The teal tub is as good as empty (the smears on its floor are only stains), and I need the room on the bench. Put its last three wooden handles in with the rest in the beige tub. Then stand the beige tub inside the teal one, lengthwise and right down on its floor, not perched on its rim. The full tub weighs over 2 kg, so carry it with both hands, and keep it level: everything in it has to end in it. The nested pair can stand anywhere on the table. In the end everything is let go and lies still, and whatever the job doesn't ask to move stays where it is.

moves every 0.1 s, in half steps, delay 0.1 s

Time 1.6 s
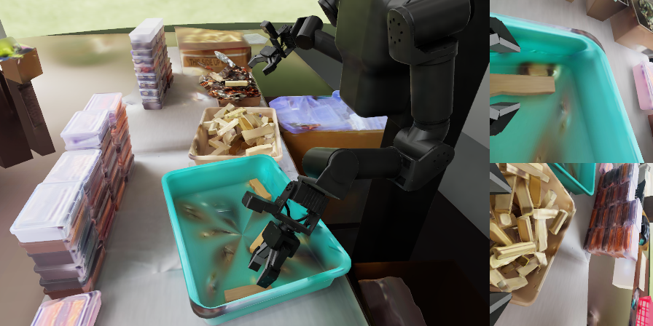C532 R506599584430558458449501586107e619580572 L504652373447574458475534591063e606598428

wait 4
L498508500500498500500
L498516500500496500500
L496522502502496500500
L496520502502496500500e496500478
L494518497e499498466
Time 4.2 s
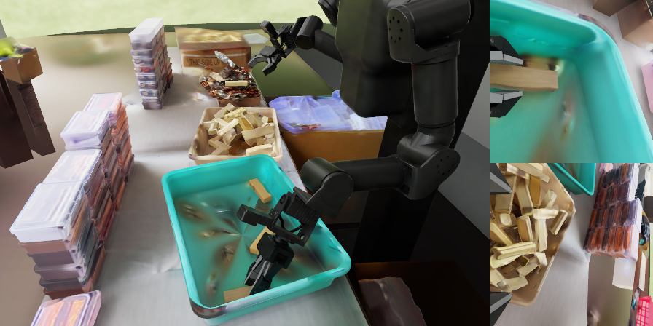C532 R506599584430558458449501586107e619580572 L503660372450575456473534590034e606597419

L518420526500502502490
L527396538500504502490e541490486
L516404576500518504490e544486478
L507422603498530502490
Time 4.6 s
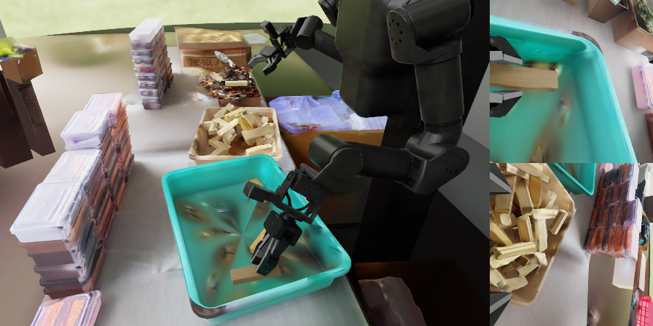C532 R506599584430558458449501586107e619580572 L506646379448575458475534591034e610596418

L501446629500536500490
L495452632498538502490
L496458636500540502490
L496458636500540502490
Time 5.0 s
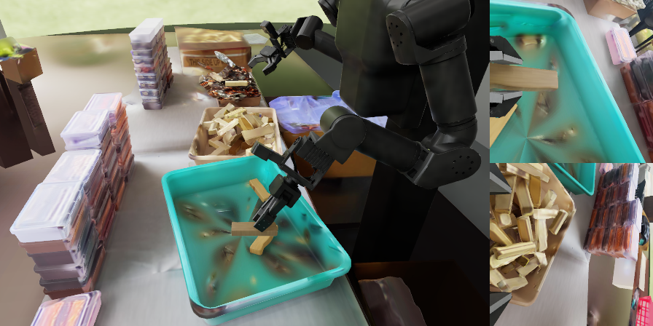C532 R506599584430558458449501586107e619580572 L506634407439575474501534594034e614594413

L494458634500540502490
L488456635500540502490
L488458635500540504490
L486458637500540504490
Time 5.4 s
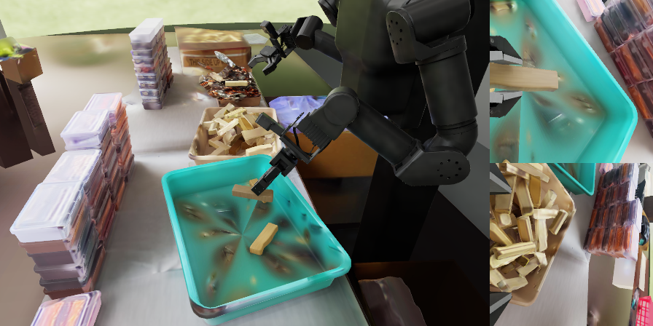C532 R506599584430558458449501586107e619580572 L506628434434575492527534590034e608594410

L490462638500540502490
L488464639503542508490
L491474584500524500490
L491476582496522498490e488522597
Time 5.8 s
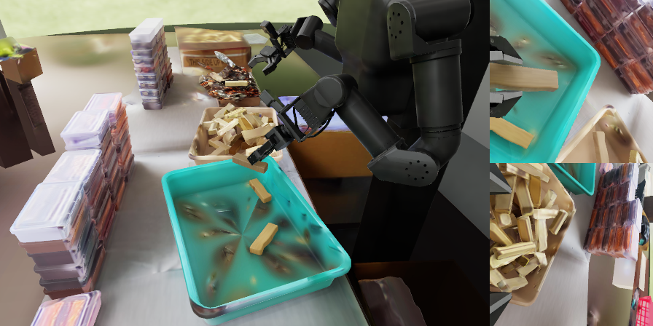C532 R506599584430558458449501586107e619580572 L505623459432573510548533581034e599596411

L492474610496530496490e480524619
L503468675498546496490e451522620
L505458715500558498490e428514612
L504456731500562502490e417506601
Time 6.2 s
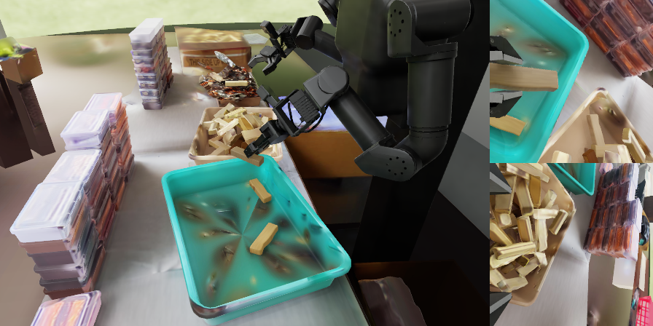C532 R506599584430558458449501586107e619580572 L503623469436575516558533575034e594597419

L499462717500560504490e420498587
L493476670502548504490
L488488637500538502491
L492494620500532502500
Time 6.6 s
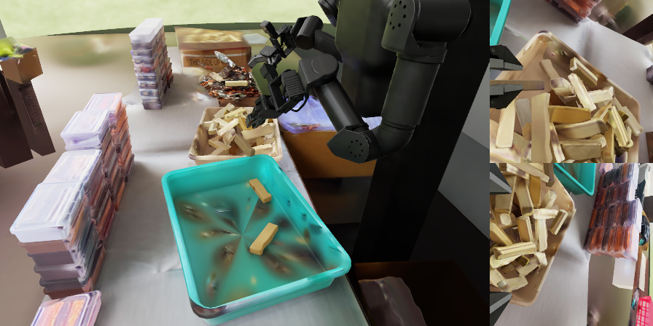C532 R506599584430558458449501586107e619580572 L503619511448575541583533545017e579597434

L491496602502526502500
L500500500500500500500
L500500500500500500500
L509508515
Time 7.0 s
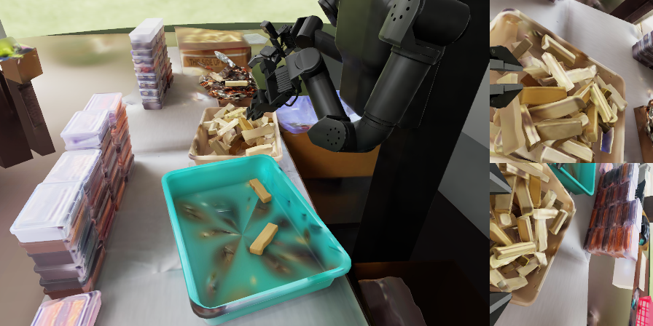C532 R506599584430558458449501586107e619580572 L503620520452575545586532539016e569594435

L504500518
L500496504
L500496504e509502507
L500496504e509502507
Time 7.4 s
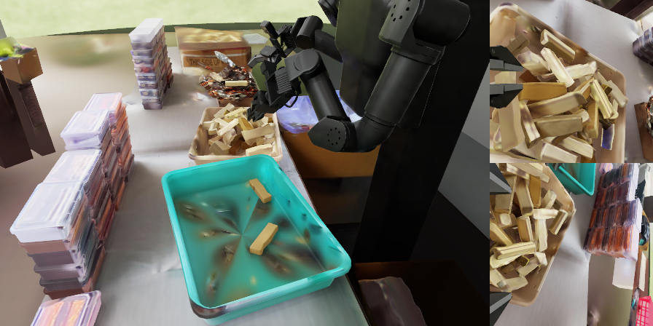C532 R506599584430558458449501586107e619580572 L504620522453575546587532537016e569594436

L504498504
hold
hold
hold
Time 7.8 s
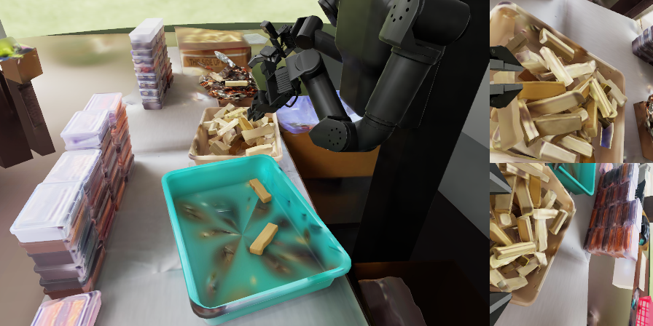C532 R506599584430558458449501586107e619580572 L504620523453575546587531537016e570594436

hold
hold
hold
L486502495504494496500
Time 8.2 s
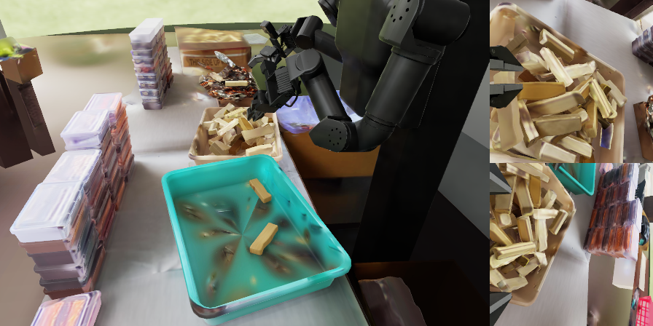C532 R506599584430558458449501586107e619580572 L504620522453575546587531537016e570594437

L475506492507486493500
L448512479511472485508
L422510471516462481508
L395512459522448474513
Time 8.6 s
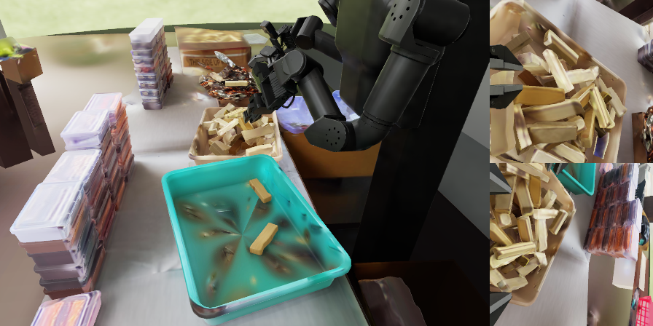C532 R506599584430558458449501586107e619580572 L500623522454576546585522548020e566593436

L380518451527438468509e426464475
L372522449529432464511e428462476
L368526444529430464507e430460478
L388552454521446472506e445466483
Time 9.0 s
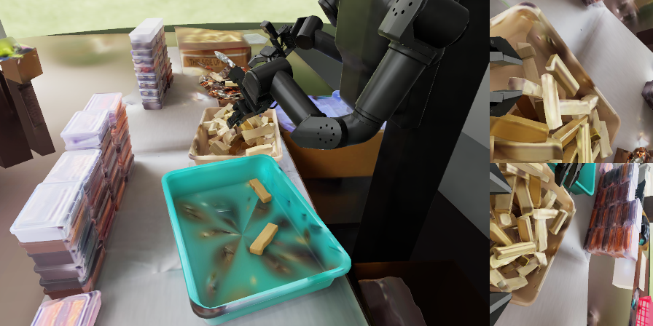C532 R506599584430558458449501586107e619580572 L485626518454577544570500572034e557589433

L416576471507468485500e460474493
L460574493499490494500
L483560507
L492532505
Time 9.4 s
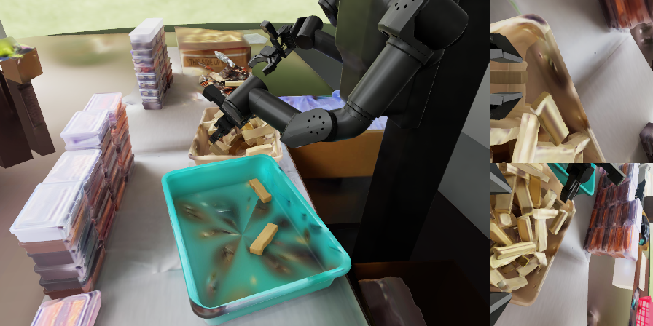C532 R506599584430558458449501586107e619580572 L471638515453578541553488584038e550584432

L498512498
hold
hold
L500508502
L499516506
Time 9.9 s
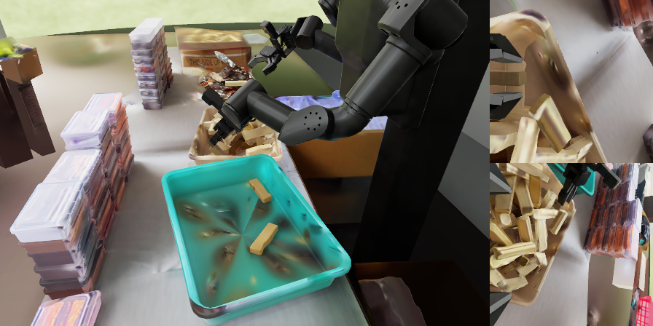C532 R506599584430558458449501586107e619580572 L470641515453579541554489584038e548583433

L499520506
L500516504
L498516502
L496518504
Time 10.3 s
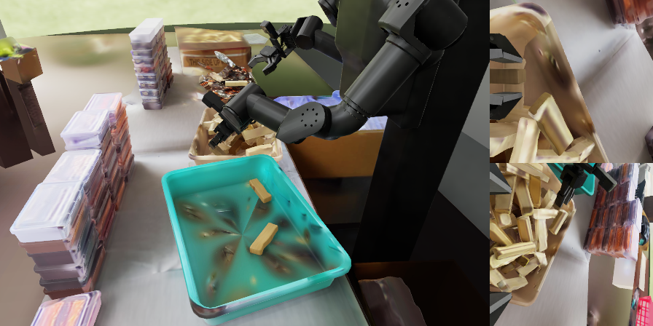C532 R506599584430558458449501586107e619580572 L470645517453579541554489584038e546582433

L494520501
L492520501
L494520501
L494514499
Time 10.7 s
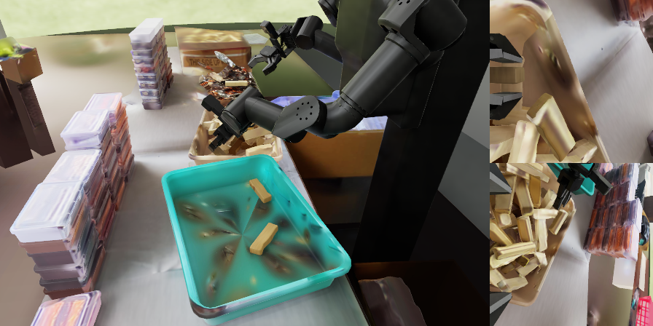C532 R506599584430558458449501586107e619580572 L470648518454579541553488584038e544580433

L496506498498500502469
L496502498498500502469
L498502496500500500479
L498502498500500500487
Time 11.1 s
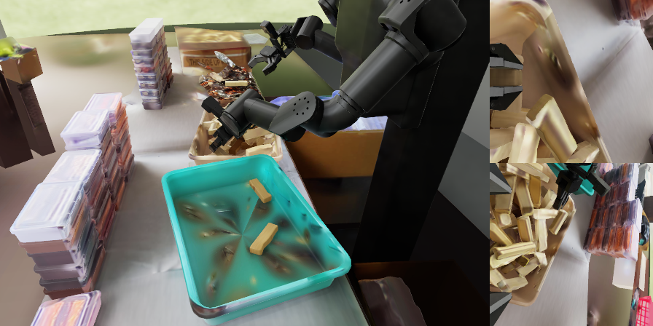C532 R506599584430558458449501586107e619580572 L469649518453579540554489584021e543579433

L498500496500500500487
L498500496500500500487
L498500496
hold
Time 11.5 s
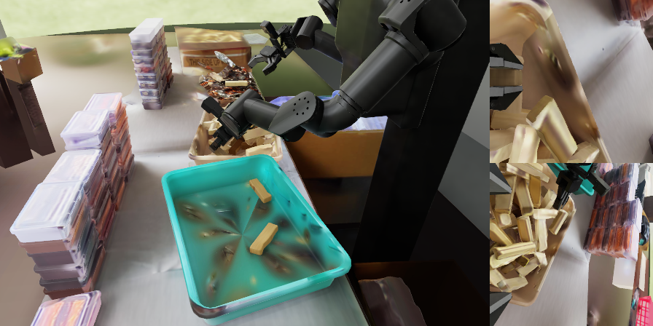C532 R506599584430558458449501586107e619580572 L469649518453579540554489584021e543579433

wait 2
L504488498
L506474495
L509454489
L511442485
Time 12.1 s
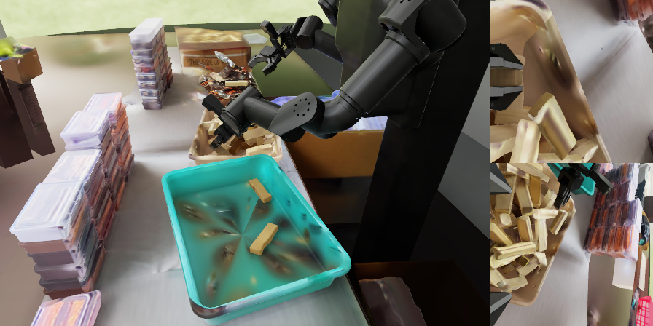C532 R506599584430558458449501586107e619580572 L471645517454579541554489583021e543579430

L511448487
L509462491
L505482494e493492485
L500494498e493492491
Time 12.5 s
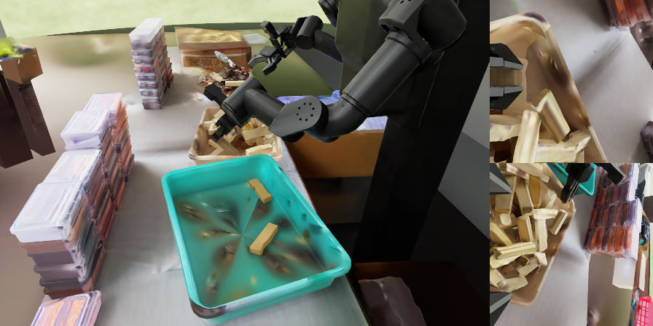C532 R506599584430558458449501586107e619580572 L473637515454579541554488583021e543579426

L496500496
hold
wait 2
L494520501
L489540507
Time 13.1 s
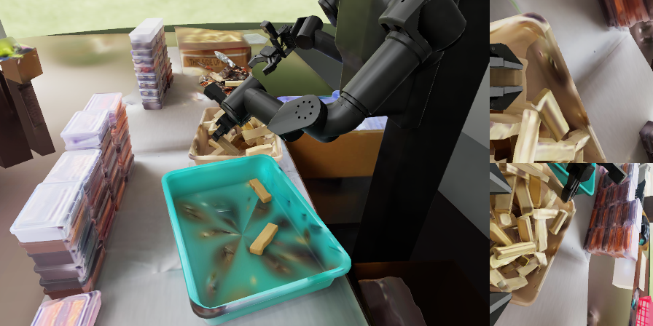C532 R506599584430558458449501586107e619580572 L472637515453578541554488583021e542578425

L491556513
L490558517
L493546513
L497528510
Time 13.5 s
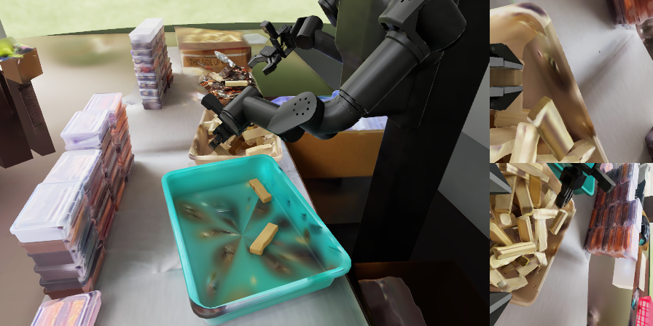C532 R506599584430558458449501586107e619580572 L469647516453578541554489584021e542578430

L499510508
L501504506
L501500506
L502500504
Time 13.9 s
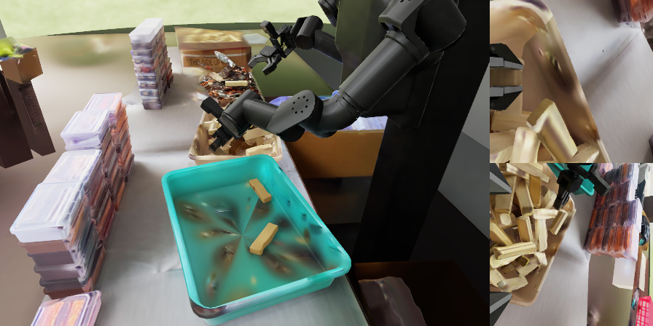C532 R506599584430558458449501586107e619580572 L469649517453579540553489584021e542578432

L502500504
L502500504
hold
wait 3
L500498500500500500514
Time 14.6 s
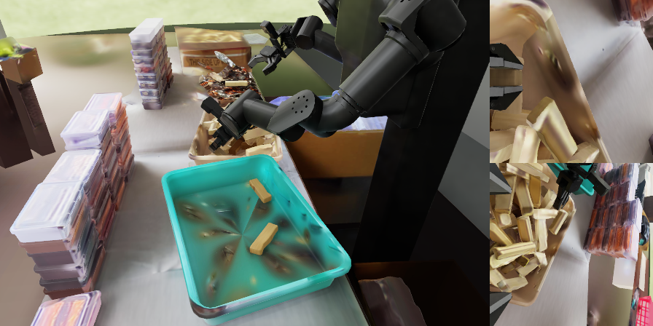C532 R506599584430558458449501586107e619580572 L469649517453579541554489584021e542578432

L500498500500500500511
L500500500500500500509
hold
hold
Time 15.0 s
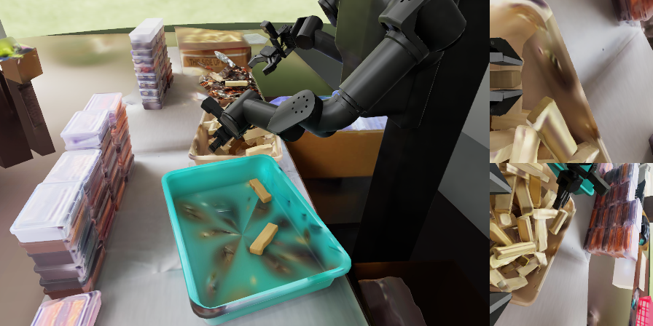C532 R506599584430558458449501586107e619580572 L469649517453579541554489584031e542578431

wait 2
L506478495
L511458491
L522426474500502500500
L534406459500504500500
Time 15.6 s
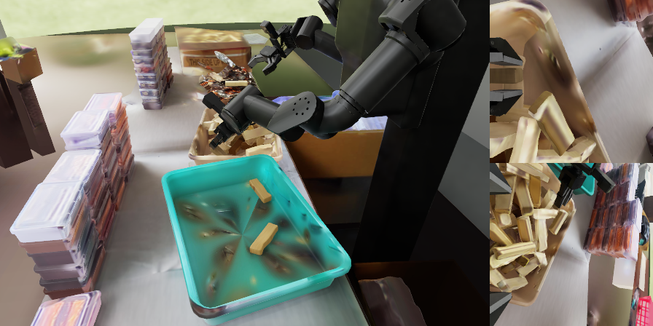C532 R506599584430558458449501586107e619580572 L472643517454579541554489583031e542578427

L551434424502518500500
L569476396504532500500
L576504370500536498500
L577506372498536498500
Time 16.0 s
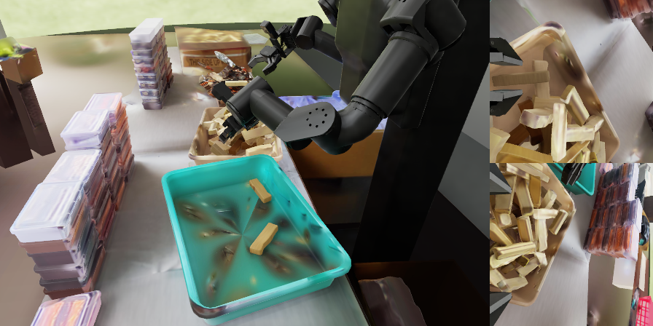C532 R506599584430558458449501586107e619580572 L484632503462578550567486573031e546576407

L577508374498536500500
L579514376500536500500e566456385
L577534380500534498513e573462404
L578552386498532496513
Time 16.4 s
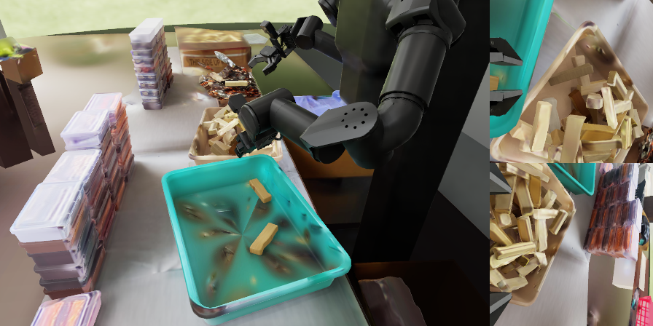C532 R506599584430558458449501586107e619580572 L501634477479577561586485548035e557567382

L568576414499524494517
L551590440498518496510
L530584477498510496506
L516570497
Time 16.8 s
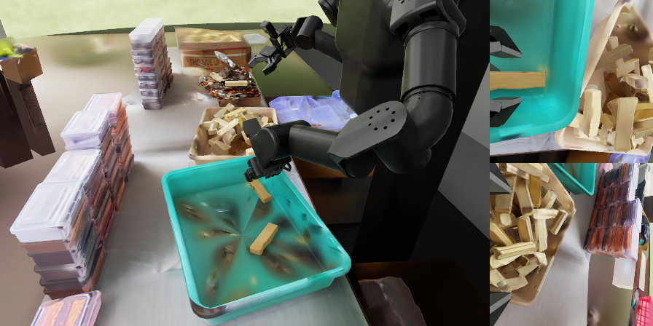C532 R506599584430558458449501586107e619580572 L510647465489577563592484536050e565564375

L505534508e504526518
L506514503e507516509
hold
L502504500
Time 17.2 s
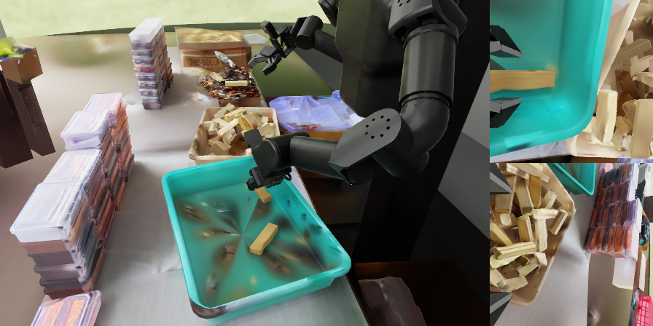C532 R506599584430558458449501586107e619580572 L511653466490577563592483535051e566568377

hold
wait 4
L502508502500498500500
L504514504500494500500
L505518506500492500500
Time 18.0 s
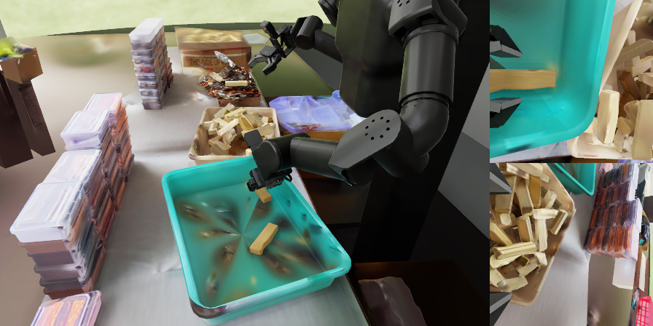C532 R506599584430558458449501586107e619580572 L511655466489578562591483537051e566569378

L507518507500492500500
L505518508
L503518508
L499518508
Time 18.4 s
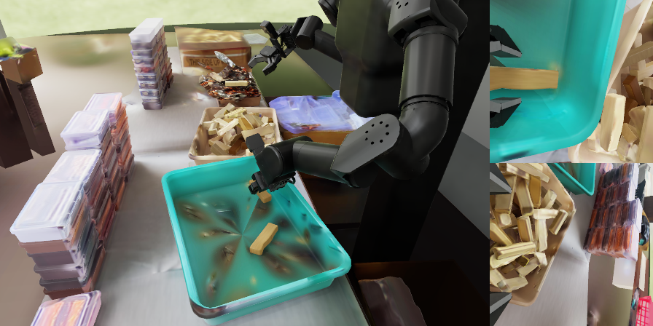C532 R506599584430558458449501586107e619580572 L512658467487578562590483540051e567571379

L501520508
L501520508
L501516506
L502508504500502498465
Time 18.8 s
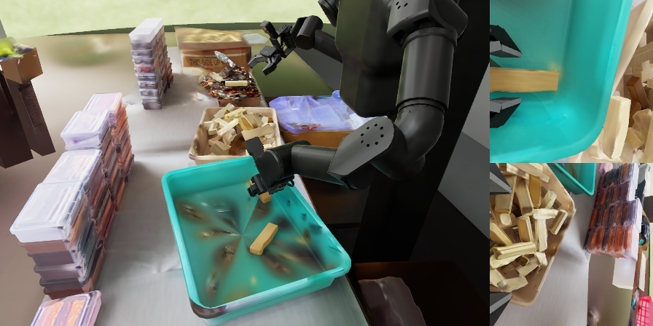C532 R506599584430558458449501586107e619580572 L511662468487578561590483541051e567573381

L504502502500502498465
L500500500500500500475
L498500500500500502483
L498500500500500500483
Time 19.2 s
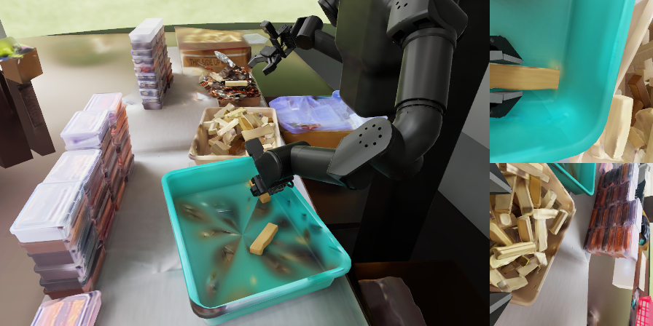C532 R506599584430558458449501586107e619580572 L512662469488578562590483540034e566573381

L500500498500500500483
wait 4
L501482494
L503464486
L500426480
L498400476
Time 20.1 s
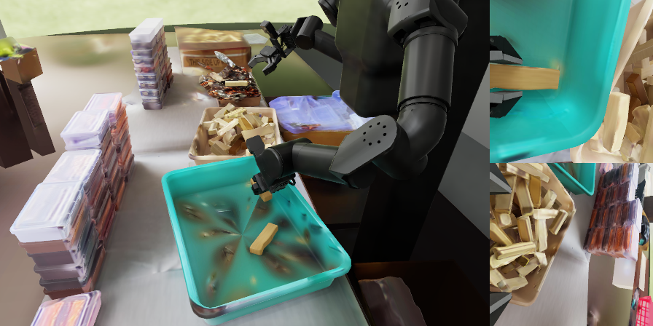C532 R506599584430558458449501586107e619580572 L513658467489578562590482540034e567571379

L489388513
L484392549e482496504
L480400591504504504490e463522537
L478414611504504502490
